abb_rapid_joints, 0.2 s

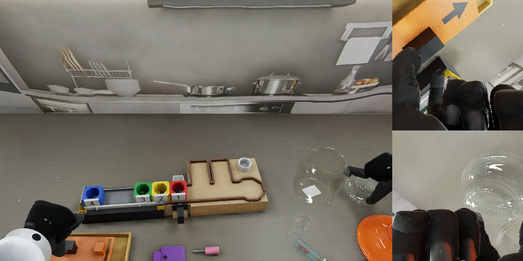R joints -46 -46 41 -28 -85 -30 -29, 554 -482 39, 0 1 -100, -98 -19 -1, 72, tips -41 -113 180, -46 -204 179, -13 -137 112, 2 -131 102, 13 -132 90. L joints 92 -22 -47 -123 74 36 -33, 364 269 88, 6 -1 -100, 100 6 6, 32, tips -2 130 184, -4 177 182, 2 139 117, 13 138 107, 27 128 86. Camera 73 -8 682, 73 0 -68, 1 -100 1
T_ROB_R: MoveAbsJ [-46.4,-46.4,41.4,-27.5,-85.3,-29.7,-28.6], vmax, fine, tool0;
T_ROB_R: g_MoveTo 72.4;
T_ROB_R: Set_thumb [-40.9,-113.3,179.6];
T_ROB_R: Set_index [-45.6,-204.4,179.2];
T_ROB_R: Set_middle [-13.0,-136.6,112.2];
T_ROB_R: Set_ring [1.5,-130.9,102.4];
T_ROB_R: Set_little [12.8,-132.0,90.2];
T_ROB_L: MoveAbsJ [92.3,-21.9,-46.5,-123.5,73.8,36.5,-32.6], vmax, fine, tool0;
T_ROB_L: g_MoveTo 32.1;
T_ROB_L: Set_thumb [-2.3,130.1,183.6];
T_ROB_L: Set_index [-3.7,176.8,182.0];
T_ROB_L: Set_middle [2.1,139.2,117.0];
T_ROB_L: Set_ring [13.1,138.1,106.6];
T_ROB_L: Set_little [26.7,128.3,86.4];

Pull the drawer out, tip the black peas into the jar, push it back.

T_ROB_R: MoveAbsJ [-46.5,-46.3,41.5,-27.8,-85.3,-29.7,-28.5], vmax, fine, tool0;
T_ROB_R: g_MoveTo 76.0;
T_ROB_R: Set_thumb [-40.1,-113.8,179.7];
T_ROB_L: g_MoveTo 34.2;
T_ROB_L: Set_thumb [-1.9,130.2,183.5];
T_ROB_L: Set_index [-3.3,176.0,181.7];
